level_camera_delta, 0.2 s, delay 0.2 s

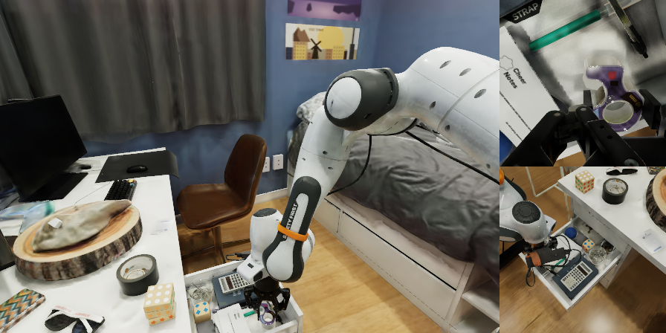R 36 713 524, 1 99 -17, 100 -2 -8, 50. Camera 526, -1 37 93, 100 3 0

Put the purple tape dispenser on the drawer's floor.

R493541504500501501460
